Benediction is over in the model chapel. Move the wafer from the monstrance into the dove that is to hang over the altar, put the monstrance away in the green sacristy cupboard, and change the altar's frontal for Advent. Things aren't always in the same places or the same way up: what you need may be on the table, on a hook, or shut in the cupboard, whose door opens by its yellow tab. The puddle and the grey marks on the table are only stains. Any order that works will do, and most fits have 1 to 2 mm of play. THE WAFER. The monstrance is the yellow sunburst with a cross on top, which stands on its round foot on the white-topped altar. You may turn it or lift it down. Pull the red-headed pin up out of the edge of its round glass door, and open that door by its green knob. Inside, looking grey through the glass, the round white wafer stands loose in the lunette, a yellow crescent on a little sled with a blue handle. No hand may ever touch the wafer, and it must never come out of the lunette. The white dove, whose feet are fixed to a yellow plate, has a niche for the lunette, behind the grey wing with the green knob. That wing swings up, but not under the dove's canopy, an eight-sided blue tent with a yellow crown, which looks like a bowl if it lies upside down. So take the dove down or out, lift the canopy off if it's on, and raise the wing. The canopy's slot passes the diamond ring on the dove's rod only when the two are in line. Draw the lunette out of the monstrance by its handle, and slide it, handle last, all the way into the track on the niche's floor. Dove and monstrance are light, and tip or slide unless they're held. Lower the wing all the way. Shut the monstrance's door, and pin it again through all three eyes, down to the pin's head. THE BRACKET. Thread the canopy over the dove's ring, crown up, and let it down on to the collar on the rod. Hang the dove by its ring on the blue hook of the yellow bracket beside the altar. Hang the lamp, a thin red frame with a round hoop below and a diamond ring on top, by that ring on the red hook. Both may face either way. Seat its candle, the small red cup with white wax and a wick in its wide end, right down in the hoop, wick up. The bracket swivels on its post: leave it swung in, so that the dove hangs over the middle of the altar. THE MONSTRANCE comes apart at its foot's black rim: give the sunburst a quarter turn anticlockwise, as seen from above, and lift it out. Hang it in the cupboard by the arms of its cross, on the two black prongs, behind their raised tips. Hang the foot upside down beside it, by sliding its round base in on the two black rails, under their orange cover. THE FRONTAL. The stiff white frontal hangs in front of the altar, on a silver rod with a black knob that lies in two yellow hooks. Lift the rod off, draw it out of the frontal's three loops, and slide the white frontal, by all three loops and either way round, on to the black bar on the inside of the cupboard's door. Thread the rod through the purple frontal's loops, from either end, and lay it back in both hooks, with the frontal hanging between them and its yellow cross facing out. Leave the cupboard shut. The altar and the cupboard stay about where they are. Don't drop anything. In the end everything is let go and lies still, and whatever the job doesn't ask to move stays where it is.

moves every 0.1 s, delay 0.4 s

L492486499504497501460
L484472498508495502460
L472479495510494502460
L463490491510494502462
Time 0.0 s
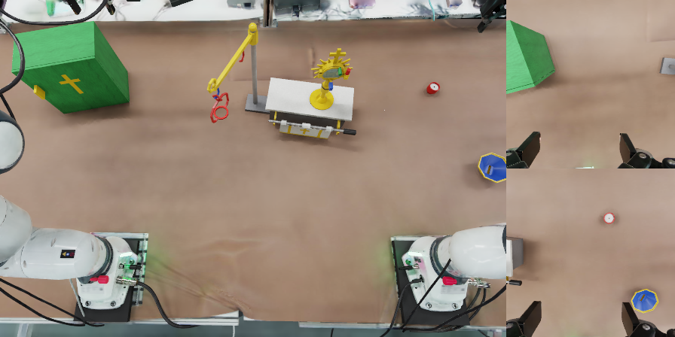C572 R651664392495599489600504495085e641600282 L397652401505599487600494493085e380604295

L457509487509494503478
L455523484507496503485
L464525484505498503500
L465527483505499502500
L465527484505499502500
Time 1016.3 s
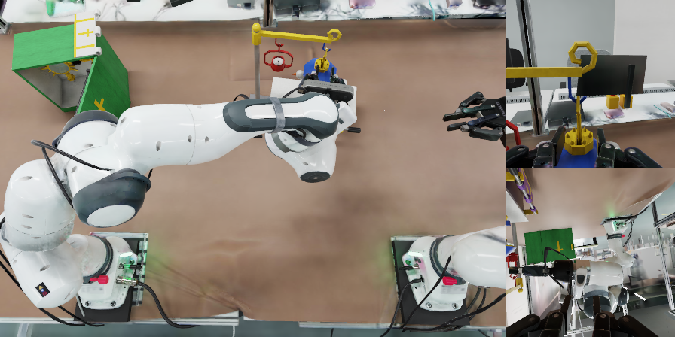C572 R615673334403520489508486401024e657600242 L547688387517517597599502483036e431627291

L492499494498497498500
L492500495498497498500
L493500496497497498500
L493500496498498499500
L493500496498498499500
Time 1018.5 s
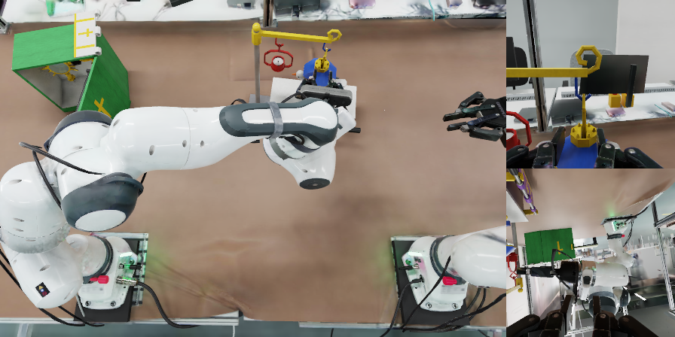C572 R615673334403520489508486401024e657600242 L545687383515518597599501484036e430624289

L500502501
L500502501
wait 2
L495498492499499500500
L489496483499498501500
L475493484500496504500
L462489489500494507500
L453487496501493510500
L448487501499493511500
L447487503498493512500
L447488503497493512500
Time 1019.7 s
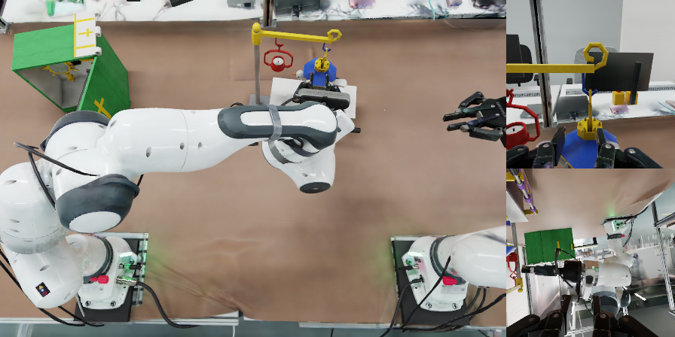C572 R615673334403520489508486401024e657600242 L541687380511520597599501488036e428622288

L461490502498496509500
L462492501497496509500
L460493501496496510500
L455493502495494511500
L465493502497496508500
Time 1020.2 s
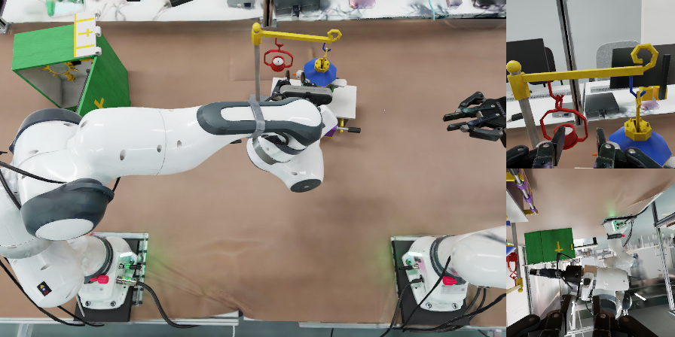C572 R615673334403520489508486401024e657600242 L523684380499522597599512499036e421614285

L464492503496496508500
L461493503494496509500
L456493504492495510500
L466492504494496508500
L465491505494496507500
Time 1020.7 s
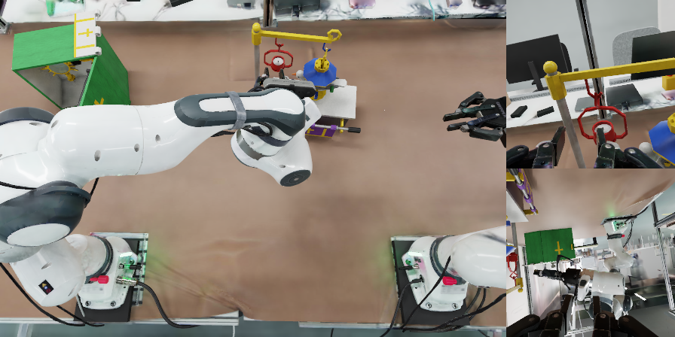C572 R615673334403520489508486401024e657600242 L508682381489526596598521505036e415609282

L463493505493496508500
L458494506491495509500
L467494506493497507500
L466492508492496506500
L464493509491496507500
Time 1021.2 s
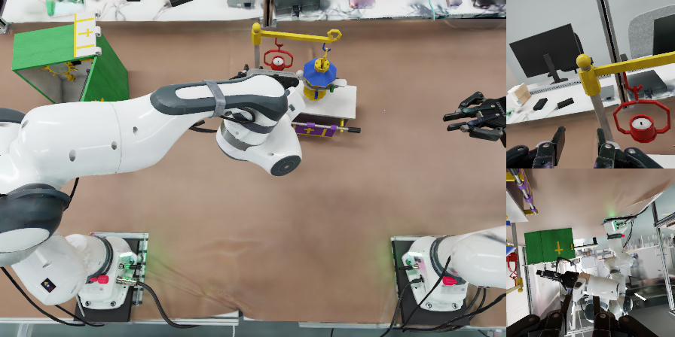C572 R615673334403520489508486401024e657600242 L494682383479533592595531511036e409605280

L459493511489495507500
L469493510491497506500
L468493512491496505500
L466494513490495505500
L461494515488494506500
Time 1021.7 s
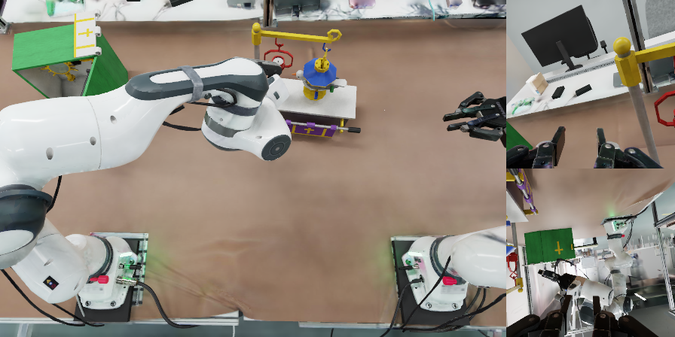C572 R615673334403520489508486401024e657600242 L481681385469539587591539515036e404603278

L470494514491496505500
L469492516490495504500
L468493517489494504500
L464492520487493504500
L462491524486493504500
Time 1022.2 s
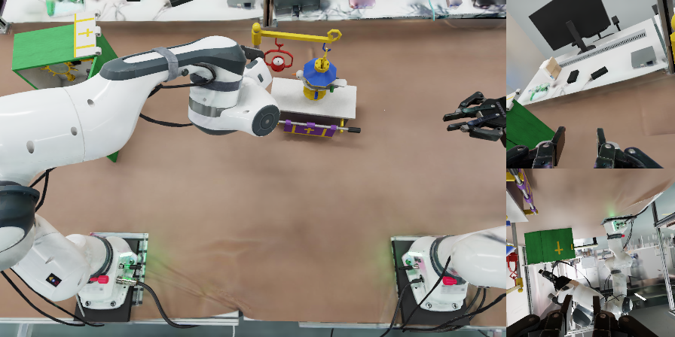C572 R615673334403520489508486401024e657600242 L466681388459547578586547517036e400601277

L462491527485492503500
L463492528485492503500
L464493528485492502500
L465496530485492502500
L466499531485492502500
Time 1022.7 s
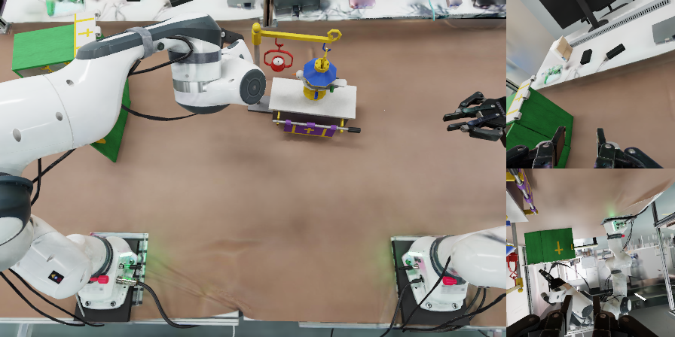C572 R615673334403520489508486401024e657600242 L449681393448556564581555518036e397601278

L466502532485492501500
L467503533485492501500
L466503534485492501500
L478502529489494500500
L478502529490494500500
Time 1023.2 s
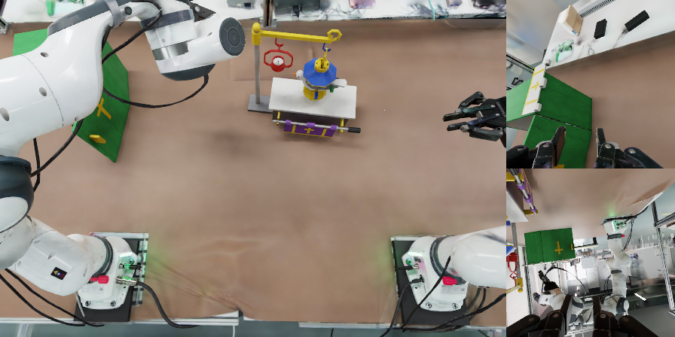C572 R615673334403520489508486401024e657600242 L431680399439564546577561517036e396602282

L476503528490494500500
L469503529488493500500
L476502527491494499500
L474503529491494499500
L471504529491493499500
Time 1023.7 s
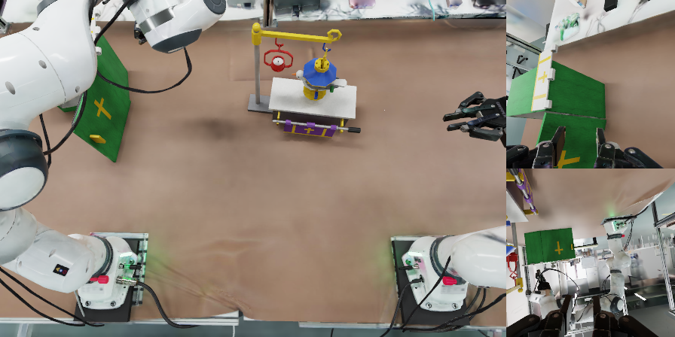C572 R615673334403520489508486401024e657600242 L417682405434569529575565515036e396605291

L467504529490493500500
L463506531490492500500e508529538
L461507532490492500500
L466507530491493500500
L467507530491493501500
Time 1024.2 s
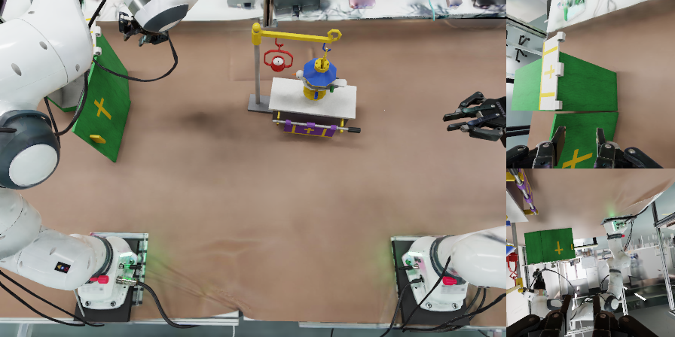C572 R615673334403520489508486401024e657600242 L404683409432572514573567514036e395609298

L467507529492493501500
L474506527494494500500
L474508530495495500500
L476508531496497500500
L482505529497498500500
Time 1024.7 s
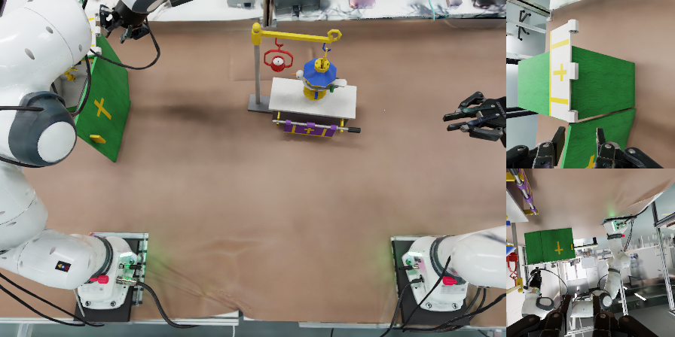C572 R615673334403520489508486401024e657600242 L389686414431572498571569514036e395615307

L486505530
L490504530
L492504529
L495502524
L496501522
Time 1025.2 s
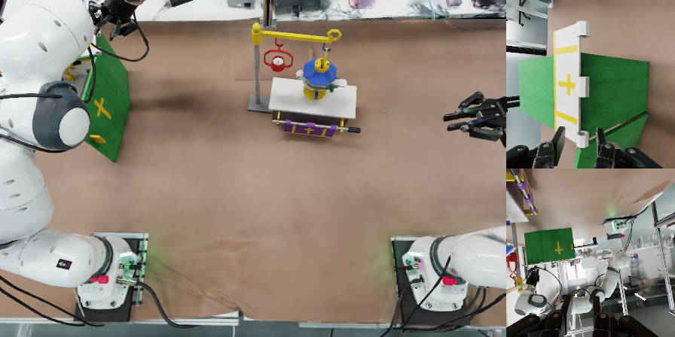C572 R615673334403520489508486401024e657600242 L377690420431571487569571514036e394624317

L497500521
L496499521
L495499521
L495500521
L494501520
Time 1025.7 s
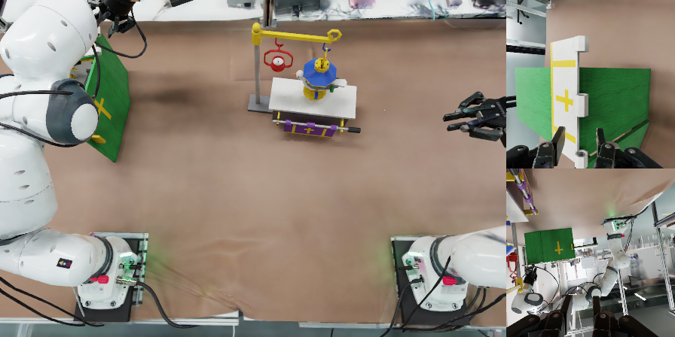C572 R615673334403520489508486401024e657600242 L374693425431571486570570514036e394630322

L496500518
L498499516
L499497514
L500496513
L500495512
